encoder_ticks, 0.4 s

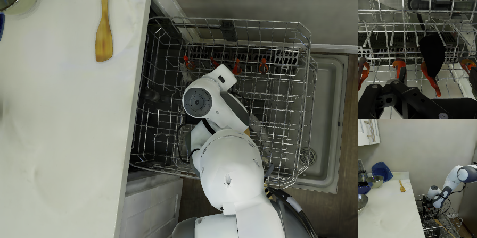R joints 6 55 6 -101 -38 173 51, 667 182 -246, 30 5 -95, 7 99 7, 85. Camera 455 0 856, 8 25 -96, 3 -97 -25
2115,2674,2118,902,1619,4018,2630,85

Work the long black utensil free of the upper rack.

2115,2701,2120,930,1616,4017,2621,86
